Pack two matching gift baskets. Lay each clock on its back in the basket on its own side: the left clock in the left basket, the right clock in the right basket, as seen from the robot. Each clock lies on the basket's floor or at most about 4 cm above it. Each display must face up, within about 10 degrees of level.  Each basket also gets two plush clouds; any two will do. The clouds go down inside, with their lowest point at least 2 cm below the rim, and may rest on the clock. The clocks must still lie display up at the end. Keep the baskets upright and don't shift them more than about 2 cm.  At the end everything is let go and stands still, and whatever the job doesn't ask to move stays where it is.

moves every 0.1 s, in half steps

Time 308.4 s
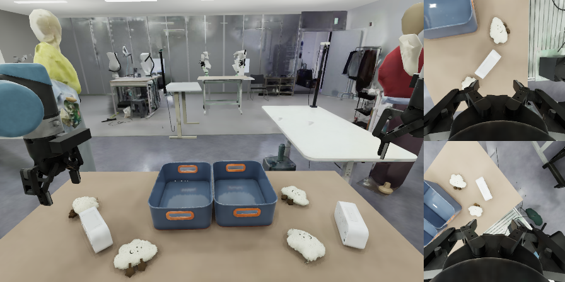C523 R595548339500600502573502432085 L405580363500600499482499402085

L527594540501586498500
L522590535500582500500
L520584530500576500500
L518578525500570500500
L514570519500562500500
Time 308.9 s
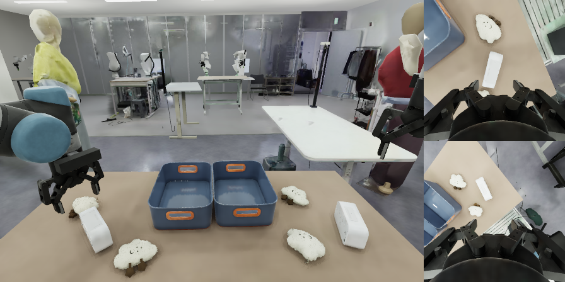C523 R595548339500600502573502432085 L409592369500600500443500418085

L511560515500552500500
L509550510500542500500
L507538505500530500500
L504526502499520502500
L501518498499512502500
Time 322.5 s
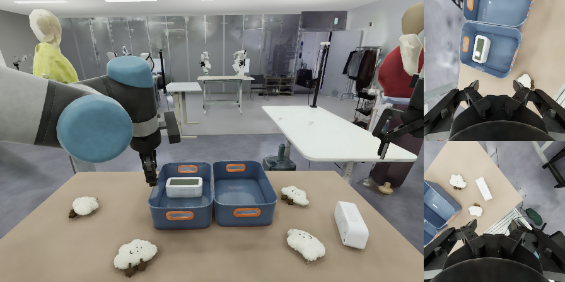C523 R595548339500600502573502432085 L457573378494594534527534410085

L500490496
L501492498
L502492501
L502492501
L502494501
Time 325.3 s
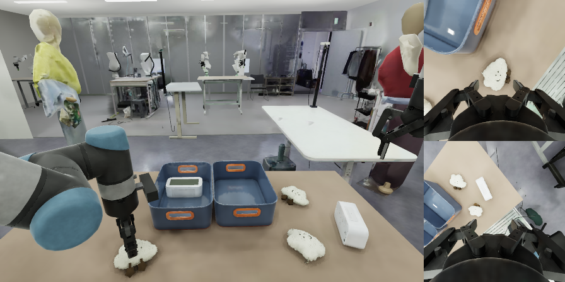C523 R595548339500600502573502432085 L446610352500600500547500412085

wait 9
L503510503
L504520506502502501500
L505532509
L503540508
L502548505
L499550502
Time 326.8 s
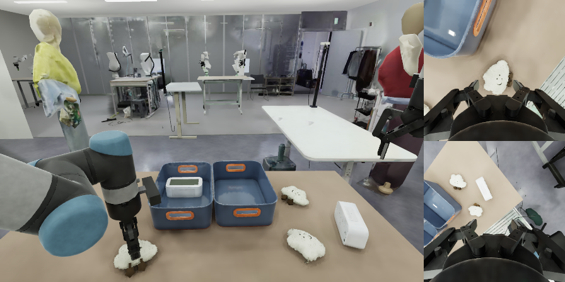C523 R595548339500600502573502432085 L446613353500600501546501411085

L498552499
L496554498
L497542497
L497532497
L497520497
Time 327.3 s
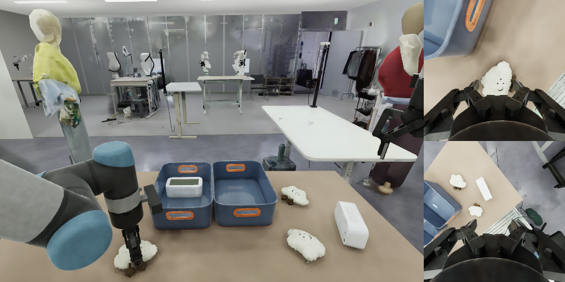C523 R595548339500600502573502432085 L447620353500600501546501411085

L497512497
L496508498497500501460
L496506498497500501460
L496506498499500502460
L496504498
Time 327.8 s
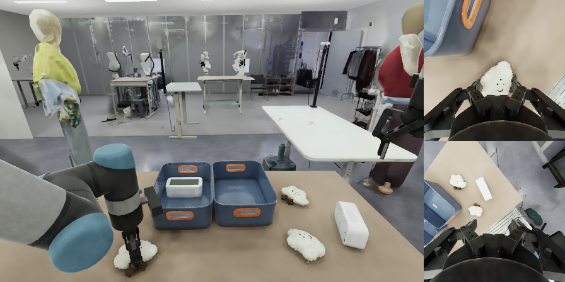C523 R595548339500600502573502432085 L446621353500600500546500411069

L498502499500500500460
L498500499500500500460
L500500500500500500460
L500498500500500500460
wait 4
L502472501
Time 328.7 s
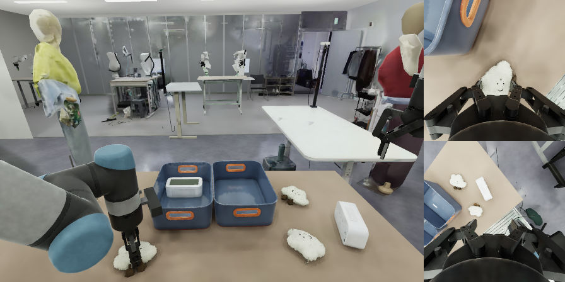C523 R595548339500600502573502432085 L446621353499600500546500411062

L502446501
L502406501500482500490
L502374501500466500490
L514348519501450498490
L526330537501440498490
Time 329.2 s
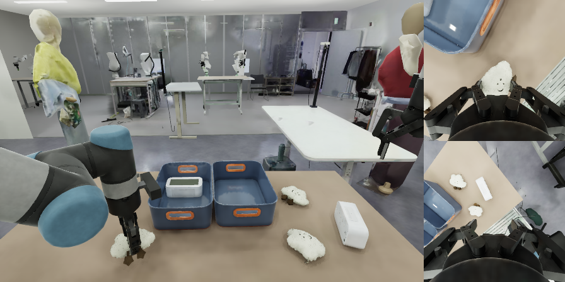C523 R595548339500600502573502432085 L446608353499600500556500417062

L526366535501452498490
L542374561501450498490
L556382582501446498490
L572384607500448500490
L584384625500450500490
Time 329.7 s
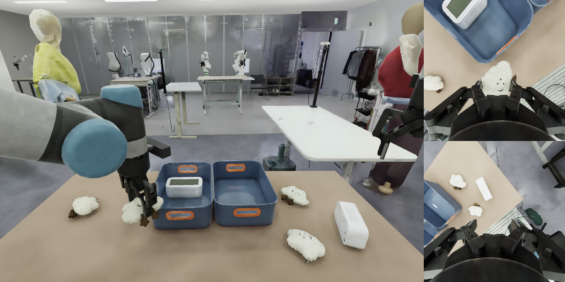C523 R595548339500600502573502432085 L453588363500600500576500435062

L566414600500464500490
L562424594500476500490
L557434585500486500490
L549444573500492500490
L543452564
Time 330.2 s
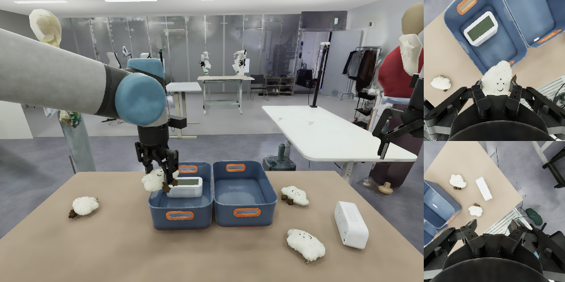C523 R595548339500600502573502432085 L463576377499600500584500445062

L532466548
L523476534
L515486521
L510492513
L505496509
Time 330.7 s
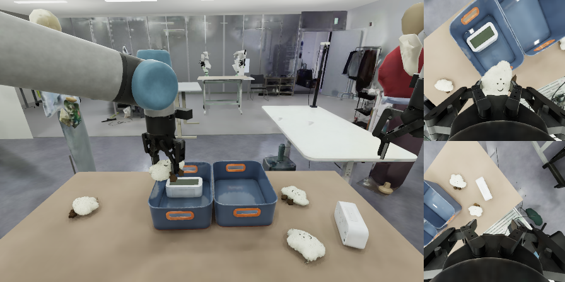C523 R595548339500600502573502432085 L466573382499600500584500446062

L504498506
L503500503
hold
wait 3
L505526509
L521592528
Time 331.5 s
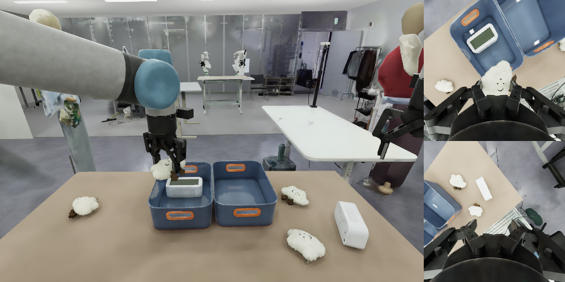C523 R595548339500600502573502432085 L467573383500600500584500446062

L535676550
L541752563
L531720550
L521730542
L510692528
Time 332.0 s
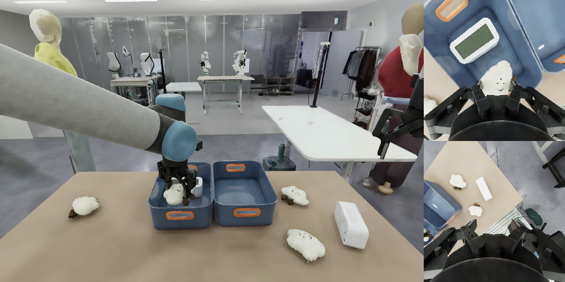C523 R595548339500600502573502432085 L472600390500600500584500446062

L506640518
L501592509
L498552504
L498526499
L496514498
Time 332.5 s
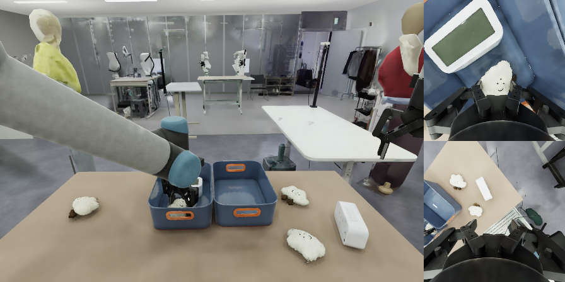C523 R595548339500600502573502432085 L473616393500600500584500446062

L497508497
L497504497
hold
hold
hold
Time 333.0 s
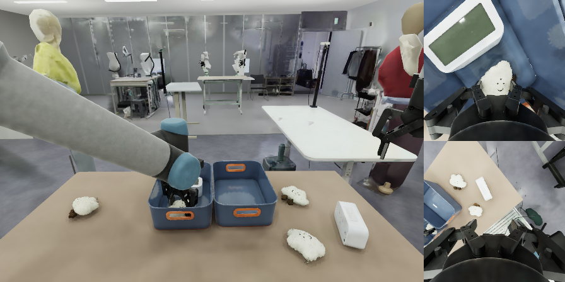C523 R595548339500600502573502432085 L472618392499600500584500446062

hold
hold
L502496501501500498523
L502496501501500498523
L502496501501500498523
L501496503501500498523
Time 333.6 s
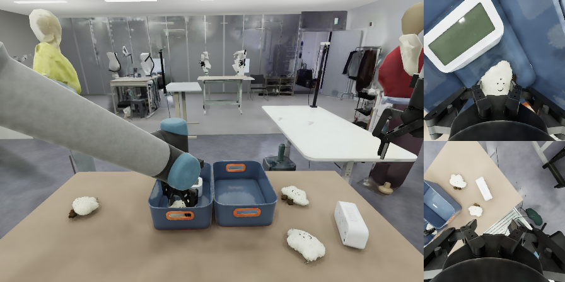C523 R595548339500600502573502432085 L472618392500600500584500446069

L501496503500500500523
L499496502500500500509
L500472500
L500446500
L490408502500484500500
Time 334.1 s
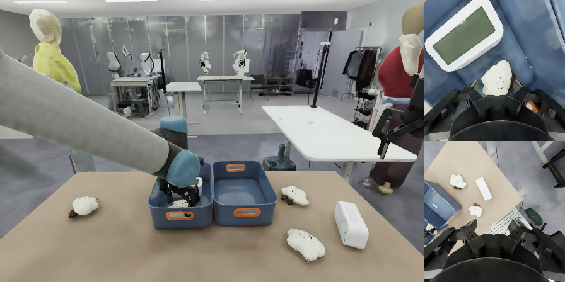C523 R595548339500600502573502432085 L472615392500600500584500446085

L479376504500466500500
L446358505500450500500
L419350507500440500500
L399366507500440500500
L390386508500444500500
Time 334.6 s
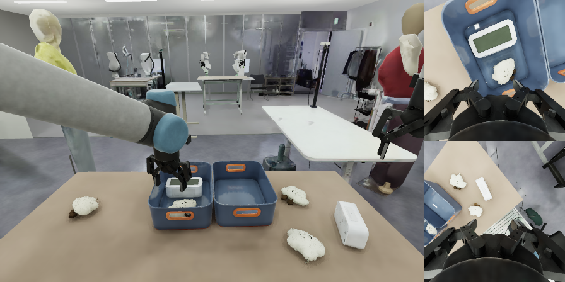C523 R595548339500600502573502432085 L464595393500600499595500468085

L404414507500454500500
L419436507500464500500
L442458504500474500500
L460474503500482500500
L476486501500490500500
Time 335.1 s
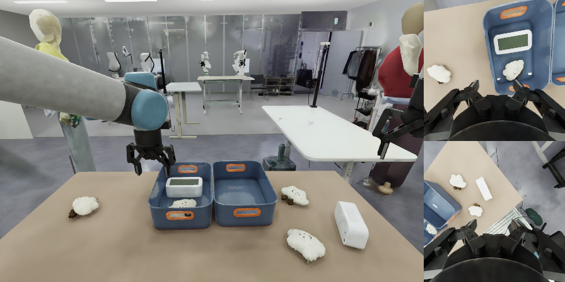C523 R595548339500600502573502432085 L452585394500600500599500485085

L487494501500494500500
L492498499
L496500498
hold
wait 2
L471514512500490500500
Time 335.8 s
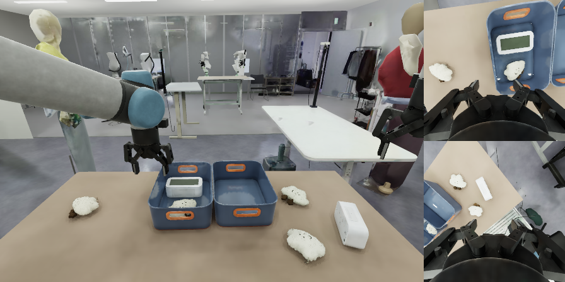C523 R595548339500600502573502432085 L451585394500600500599500487085

L397542537500464500500
L296582561500430500500
L309576556500434500500
L231604556499410502500
L291582537499430502500
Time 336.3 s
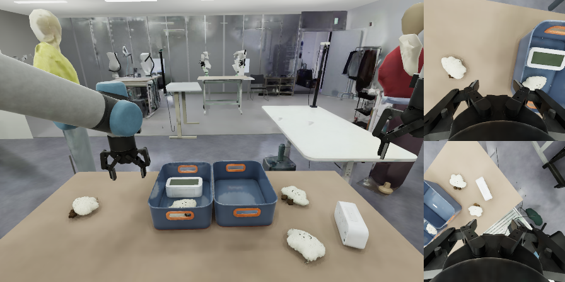C523 R595548339500600502573502432085 L430592401501600500599499512085

L237600526499414502500
L299578513500434500500
L274586500500426500500
L304574491500436500500
L352558490500452500500
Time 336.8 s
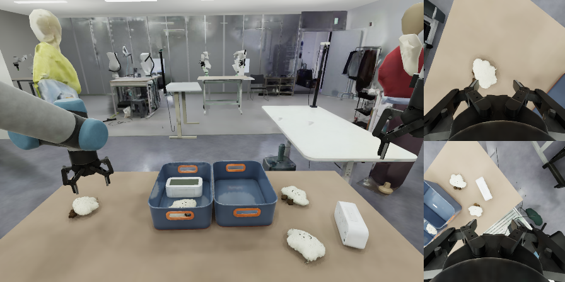C523 R595548339500600502573502432085 L396605404500600500587500550085

L404540490498468499500
L448524493498484499500
L476514496498492499500
L489510500
L496508500
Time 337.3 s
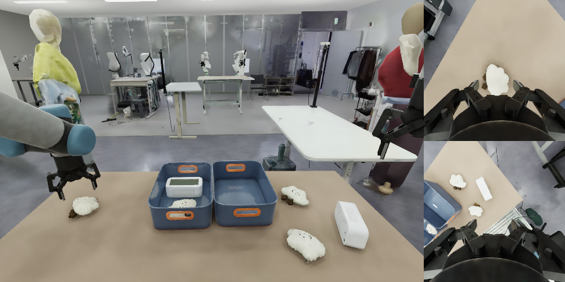C523 R595548339500600502573502432085 L384609402500600500579500561085

L497506501
hold
hold
hold
hold
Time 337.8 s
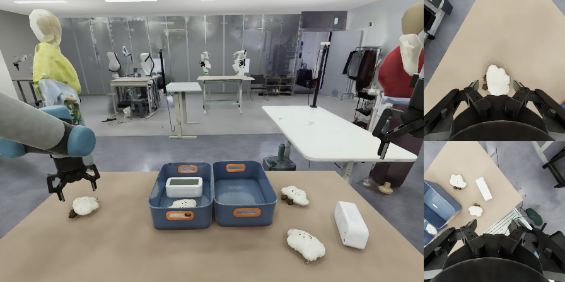C523 R595548339500600502573502432085 L384610402500600499579500561085

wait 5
L509506495
L517514490
L524520484501500503500
L528526479
L526526479
L518532484
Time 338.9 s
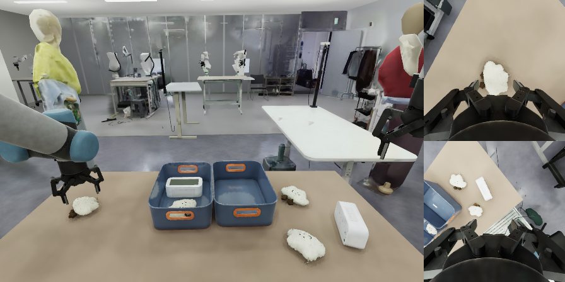C523 R595548339500600502573502432085 L387612401500600500579500561085

L512538488
L506546492
L502550494
L500554496
L498542495
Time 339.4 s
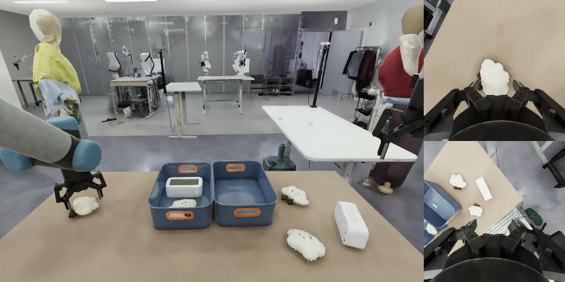C523 R595548339500600502573502432085 L389618400500600501579500561085

L498530495
L498520495
L498512495
L498510495498500499460
L498506495500500500460
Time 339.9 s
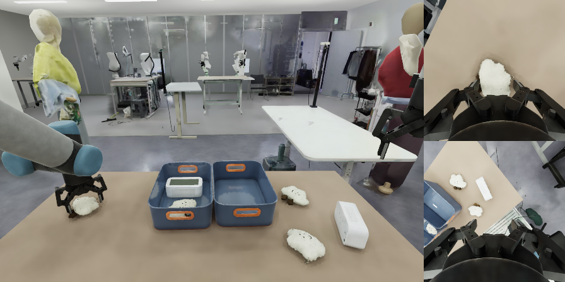C523 R595548339500600502573502432085 L389621400500600500579500561085

L499504497500500500460
hold
L498500499500500500460
L500500500500500500460
L500498500500500500460
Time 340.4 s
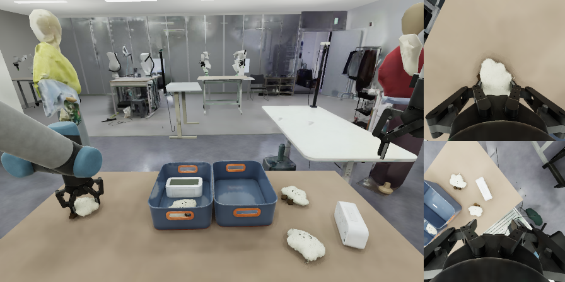C523 R595548339500600502573502432085 L389621399500600500579500561058

L500498500500500500460
L500498500500500500460
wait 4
L499472502
L499446502
L511408505
